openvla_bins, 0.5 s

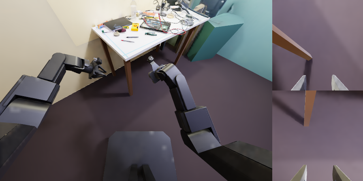R 103 -100 567, -26 -8 96, 79 -59 17, 29. L -212 -113 585, 65 16 75, 17 92 -34, 29. Base. Camera 470, -1 -50 -86

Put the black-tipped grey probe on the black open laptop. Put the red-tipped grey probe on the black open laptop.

78 122 112 109 110 99 75 129 116 116 117 157 191 76 128 128 128
